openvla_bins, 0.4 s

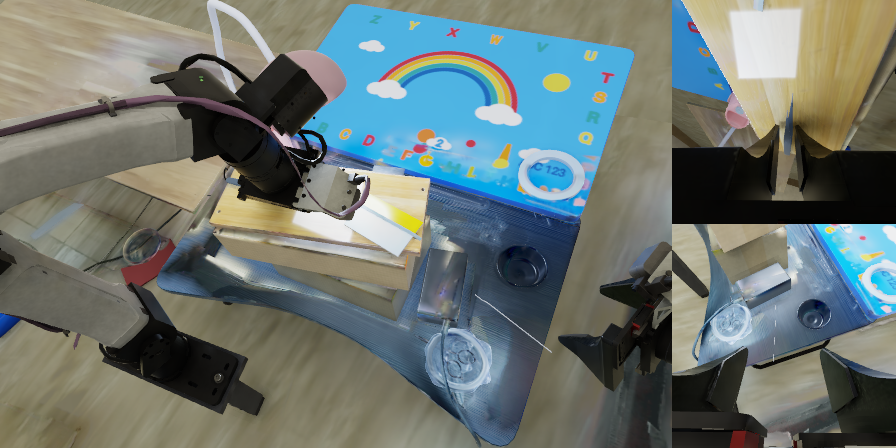R 318 114 614, -60 -33 73, 71 -64 29, 86. L -85 -50 710, 26 26 93, -31 93 -17, 18. Camera 761, -19 -49 -85

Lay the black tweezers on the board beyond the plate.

131 125 123 128 128 128 255 128 128 128 128 129 127 25
